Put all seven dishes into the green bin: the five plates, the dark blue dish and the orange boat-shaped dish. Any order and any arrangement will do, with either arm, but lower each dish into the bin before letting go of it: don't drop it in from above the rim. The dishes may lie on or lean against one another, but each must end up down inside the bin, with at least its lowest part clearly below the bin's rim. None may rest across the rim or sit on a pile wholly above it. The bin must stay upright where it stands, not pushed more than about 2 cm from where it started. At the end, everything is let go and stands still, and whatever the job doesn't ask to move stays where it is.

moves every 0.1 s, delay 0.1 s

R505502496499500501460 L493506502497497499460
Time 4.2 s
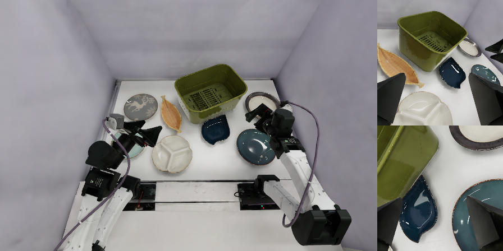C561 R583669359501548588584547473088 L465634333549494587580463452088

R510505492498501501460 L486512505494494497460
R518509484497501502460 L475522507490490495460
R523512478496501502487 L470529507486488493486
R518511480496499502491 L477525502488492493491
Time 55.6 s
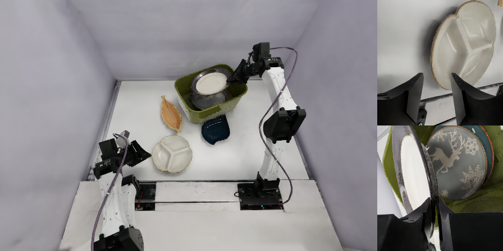C561 R552656411453571553575564482008 L449695319536571560579442521041

R476464494508489512493 L507504501499500494500
R478463494508490512493 L506503501499501495500
R479463494509491512493 L507502500499501495500
R479462494509491512493 L507503500499502495500
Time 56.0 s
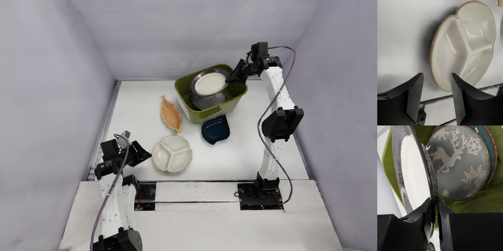C561 R552657411453571552575563482008 L449695320536571560579442522041

R479462495509491512493 L507503500499501495500
R480463495508491512493 L507502500499502495500
R481465495508492511493 L507501499499502495500
R484469496507493510493 L506499500500502496500
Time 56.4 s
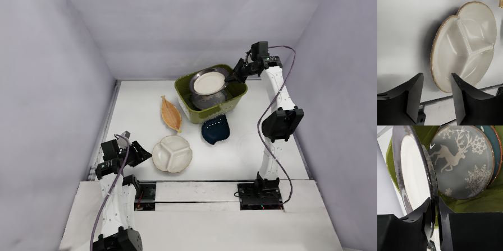C561 R549652411447566553573568488008 L450696320538571560577440522041

R488479495504495508493 L504499499500501497500
R493485493502497506493 L502499500
R496488494501498504493
R499492495
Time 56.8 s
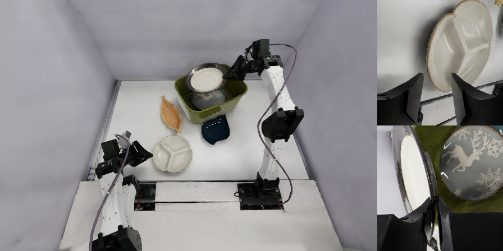C561 R546647410441560554569572494008 L451696320540570559576438521041

R500500497
R502508500
R503512502497501499493
R503512502497502498493
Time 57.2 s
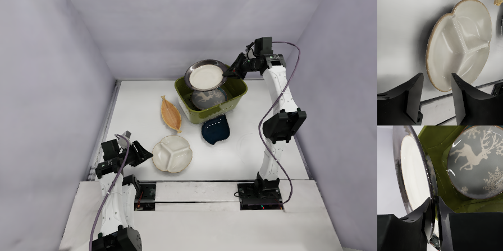C561 R545644409440559554568574496008 L451696320540570559576438521041

R503512502497502498493
R503510502497502498493
R503508503
R503507503
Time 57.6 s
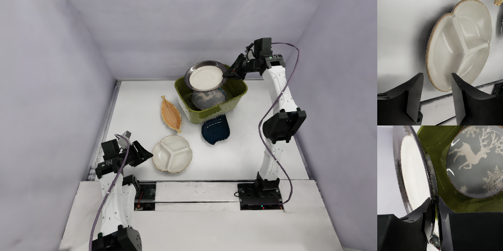C561 R546646409440560553568573494008 L451696320540570559576438521041

R503507502
R503506502
R502506502
R502505502
R501504502
R500503502
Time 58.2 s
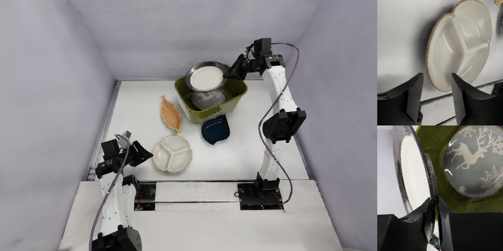C561 R546647409441561553569572492008 L451696320540570559576438521041

hold
R500496501
R499494500
R499495500
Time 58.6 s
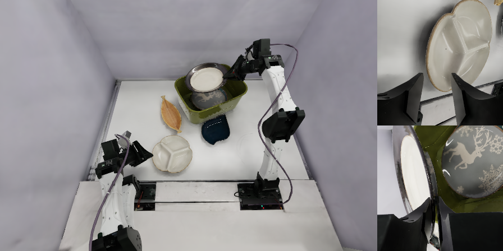C561 R546648410442562553569572492008 L451696320540570559576438521041

hold
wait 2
R501508503501497499493 L500506501
R502516506502494498493 L500511503500501500500
R505529511503490496493 L500515504
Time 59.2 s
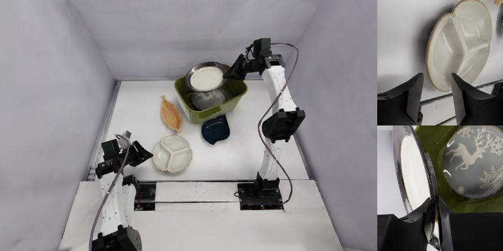C561 R546648410442562553569572492008 L451697320540570559576438522041

R506541516504486494493 L500515506501502501500
R504539515504485495493 L500510507503502501500
R506538514505484495493 L501508507503501502500
R507534512506483495493 L501508507503501502500
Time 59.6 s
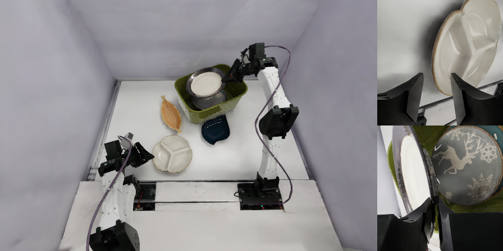C561 R547662415442566547575567498008 L452702320542571557576438521041

R505525508507483497493 L501508506503501501500
R502529504506484498493 L501508506
R501534498503486499493 L502508506
R499534497502488500493 L503506506
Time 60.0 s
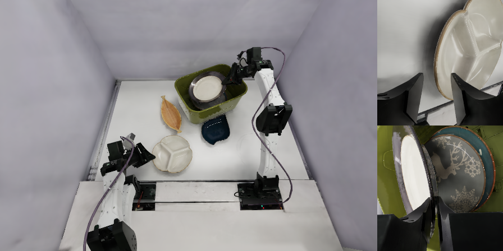C561 R549672419440567544578562511008 L453705320543571557576438519041

R499534496501490501493 L504505506502498501495
R499528496502492502493 L502504507502498501495
R498523496502494503493 L502503507503498501500
R499517495502495503493 L500502507503497501500
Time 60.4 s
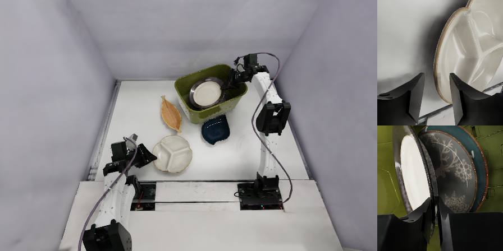C561 R550682420438566542576563514008 L455708321543571556576438519037

R498510492501495500493 L499500506503498501500
R499503491501496499493 L502501506503498501495
R498500489500496498493 L503501507502498501495
R498500489500496498493 L504502506502498501500
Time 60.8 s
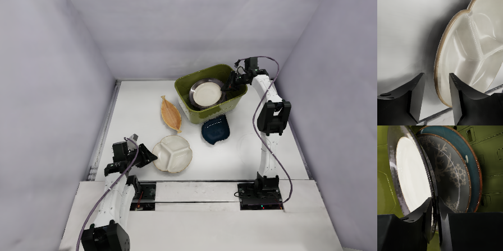C561 R551684421437565543576564514007 L456708321543571556576438519033

R498500489500496498493 L503501507502498501500
R498500489500496498493 L503502507502497501500
R498500489499496498493 L503502507503498501494
R498500490499497499493 L503502507502497501494
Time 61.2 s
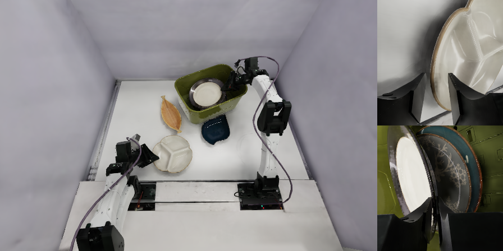C561 R551683420437565543576563516007 L458710321543571556577439519031

R498501491498497499493 L500500507503497501500
R498503492497498500493 L499499507503497501500
R498503494 L498498506503498500500
R498503496 L498498506502498500500
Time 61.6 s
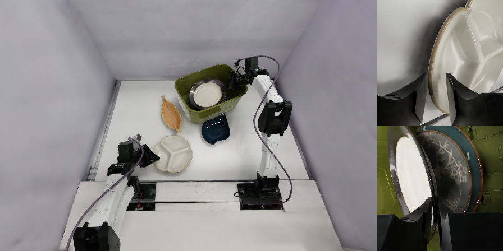C561 R551683419437565542576563517007 L458710322542571556577439519028

R498503497 L498498505502498500500
R498502497 L499498505
R498502498 L499498504
R498501499 L499499503
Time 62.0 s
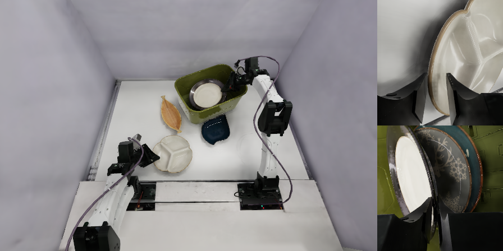C561 R551683418437566541576563517007 L458710323542570558576438519028

R498501499
hold
R498500501
hold
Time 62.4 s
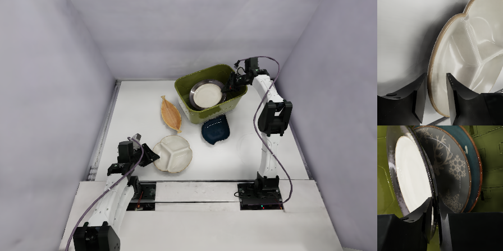C561 R551683418437566541576563516007 L458710323541570558576439519028

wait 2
R498500501
R499500501
hold
R499500502501500500520 L500499500501500500473
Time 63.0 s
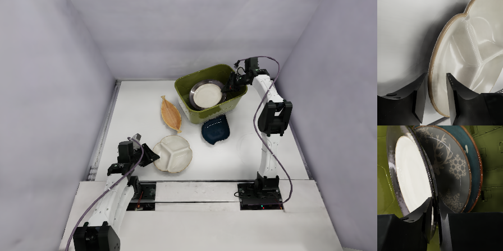C561 R551683418437566541576563516008 L458710323541570558577439520022

R499500502501500500520 L500499500501500500473
R499500502501500500518 L501499499501501500483
R503501503 L499500498499501502492
R506497503 L498493498499501502492
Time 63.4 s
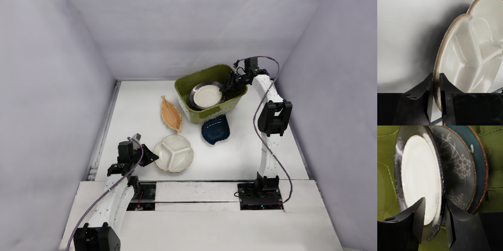C561 R549682417435565539575564518027 L459709323543568559575437519008

R508492503501502498500 L498486499499500502493
R510483502501503498500 L498467499
R513476500501504497500 L499450500500500501493
R517470492501505496515 L500436503501498500494
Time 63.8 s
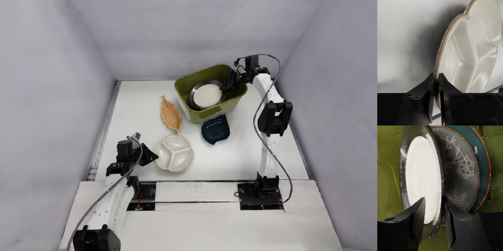C561 R549677417434563540574564520027 L458704323541571558576439521006

R520465483501507495515 L505424507503496496495
R523466476500507494511 L512420513506497491495
R526464473501508494500 L516423517507496489495
R528469473501508494500 L516429518506495488495
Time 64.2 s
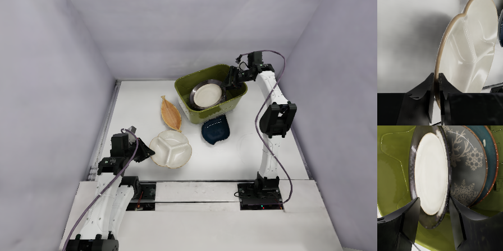C561 R550667412434563541574564520042 L457687325537571560577441523006

R526486481499508494500 L514446514505496489495
R527503480495508494500 L514444518506496489495
R530516479492509493500 L515440522508496489495
R534521474490509492500 L518430526509496489495
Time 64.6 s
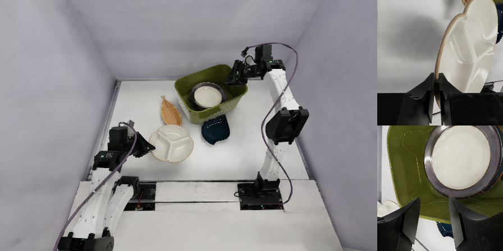C561 R550656404434561544574563523042 L459680326536573559575440529006

R532516481493509492500 L517436524511497489495
R533513479495509492500 L518438527511496489495
R533518476496509492500 L518439528510495489495
R535524471494509491500 L521433534510494489495
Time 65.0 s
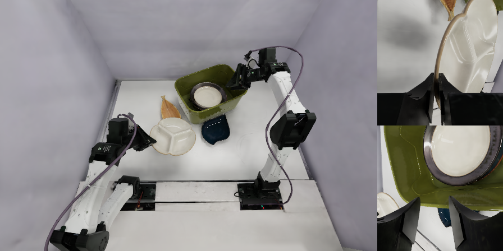C561 R554656394435563543575564518042 L462669332536572559572439531006

R533522483496508491500 L519438530512496489495
R529518495498508491500 L514448523512496490495
R529527493498507491500 L517450527512495490495
R531537485495508491500 L522445536511495491495
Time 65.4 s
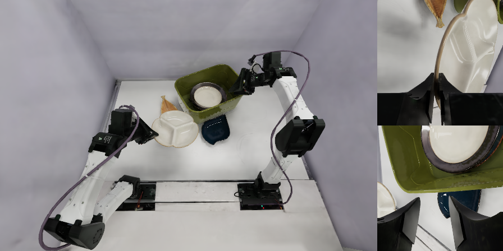C561 R555655390436563544575563518042 L464664336534572560571438534006

R533541478495508491500 L528438546511494491495
R531531487497508491500 L523441539513495490495
R528523496499507491500 L516448528513495490495
R527528496499507491500 L518452530513494490495
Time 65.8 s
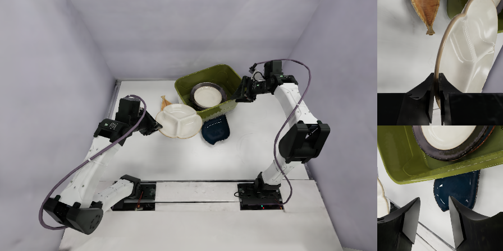C561 R558660383437565543576563516042 L469659344531574560571440537006

R529539488497507491500 L525451540512494491495
R531546480495508491500 L533448551511493492495
R529537487496508491500 L528450544512494491495
R528536489498508491500 L527451544512493491495
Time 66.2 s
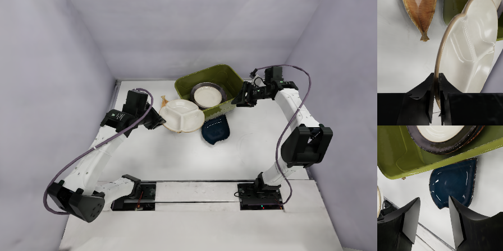C561 R560666377438567542577563514042 L474658352527576559572444541006

R528539489498507491500 L527452544513492491495
R529548483496508491500 L533451551512491492495
R528541488496507491500 L530454543513493491495
R526541489497507491500 L529456542512492491495
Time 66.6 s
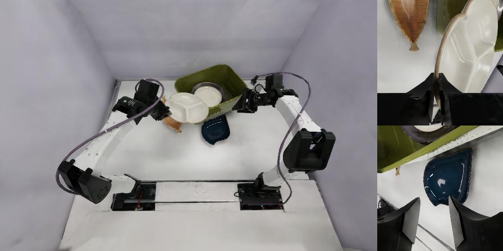C561 R562672372439567541577562512042 L480656362522577559572446544006

R524542489498507491500 L528457543512492491495
R524549483497508491500 L533454551512491492495
R524542487496508491500 L529455544513492490495
R521541492497508491500 L528458541512492491495
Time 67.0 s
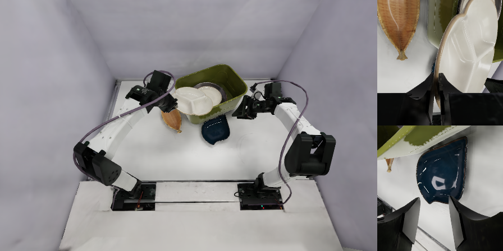C561 R562679367439568541577562512042 L487656372517578560571448548006

R517543495498508490500 L527460540511491492495
R514552492496508490500 L533458548512491492495
R515545493496508490500 L529460542513492491495
R513539498496508491500 L526463537512492491495
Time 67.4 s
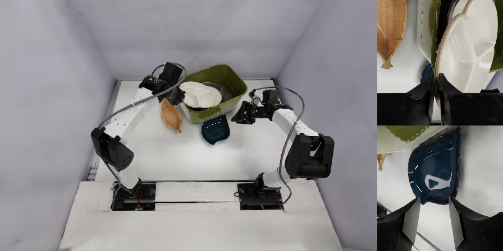C561 R562687365440569541578561512042 L494656381512579560570450551006

R511536500497508491500 L521464532511492491495
R510537499496508492500 L523460535512491491495
R510539497495509492500 L523460534513492490495
R513536498494509492500 L518461528513493491495
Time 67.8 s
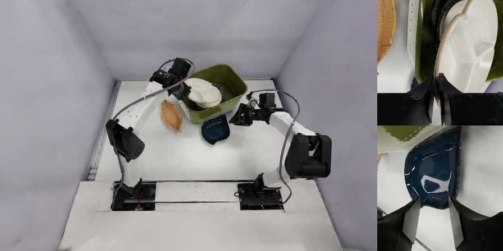C561 R560689365440567543578561514042 L499657388508579560569452554006

R515533499494509491500 L515462523512494491495
R517530499494509491500 L513462520512494491495
R518531497493509491500 L513461521513494490495
R518531496492509492500 L513461520513494490495
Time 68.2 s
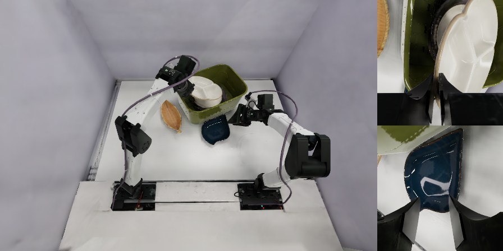C561 R559690366440567544578561514042 L501658392506580560568453556006

R518531495492508492500 L513460520513494490495
R517528495493508492500 L513460520513494490495
R515519498495506493500 L512460520513494490495
R511509501498505494500 L510460516513495490495
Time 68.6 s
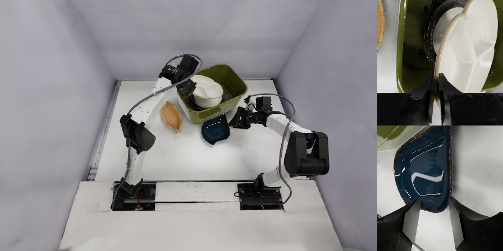C561 R561697364445573541581558507042 L503658394505579561568453556006

R508503504500503496500 L508460514513496490495
R506501503 L507460512513496490495
R503500502 L507459512513496490495
R502499501 L507459512513496490495
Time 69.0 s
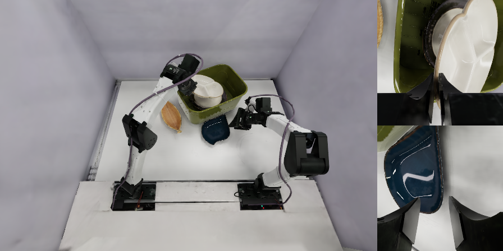C561 R563698365448574542583555505042 L503659395504579561568453557006

R501498501 L507459512513496490495
R500498501 L507461512513496490495
R499498501 L506467510511497492495
R499498500 L504474508509498493495
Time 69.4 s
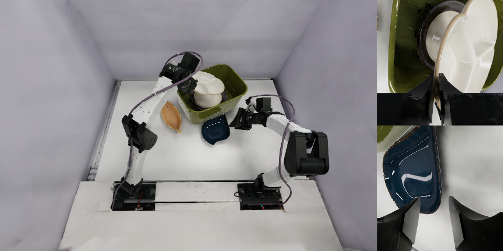C561 R563698365449574543583555504042 L504654396506576565564447556006

R499498500 L502478505507499495495
R499498500 L501481503505500496495
R499498500 L500485500504500498495
R499498500 L499488499
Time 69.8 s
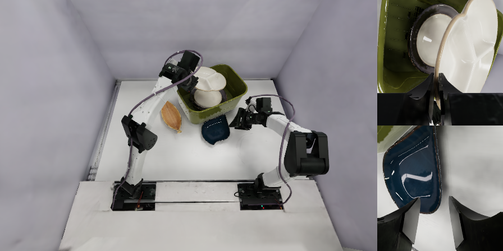C561 R563698365449574543583555504042 L505651398508573568561443554006

R499498500 L498493498
R499498500 L499498499
R499498500 L500503500
R499498500 L501507500
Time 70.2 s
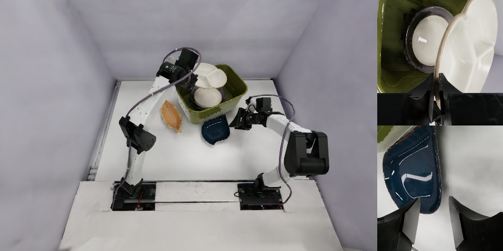C561 R563698365449574543583555504042 L505647398509570570560440553006

R499498500 L501508500
R499498500 L501508500
R499498501 L501507500
L500507500
L500507500
L500507500
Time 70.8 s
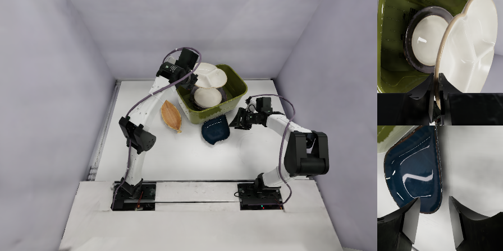C561 R563697365448574543583555505042 L505647398509570570560440552006

L500507501
L500507501
R498505498 L503512502
R496510497 L506516502497499501495
R495514496 L512526504496498502495
R494519495 L517534506496497502495
R494523494 L521544509495495502495
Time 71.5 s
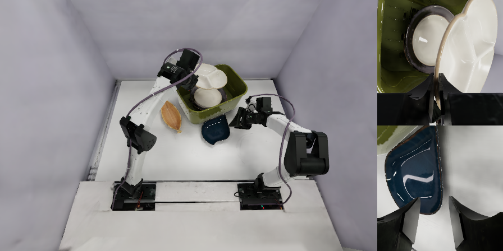C561 R563698365448573544583555506042 L507650398507572569561442553006

R493524494 L523548511495494501495
R492522496 L522549512496492500495
R491520497 L520548512496491500495
R491518497 L517548511497491500495
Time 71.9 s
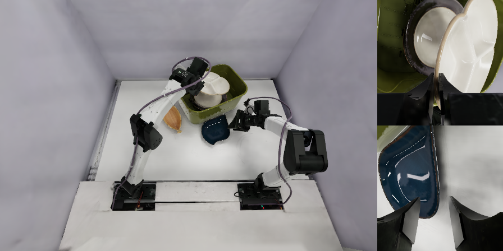C561 R562703365447573543583556506042 L514663399504575566561446558006

R490517496 L513547510497491501495
R492515496 L508536508498492501495
R494514496499502499492 L503534506498493501495
R496514497499502498492 L499533505499495501495
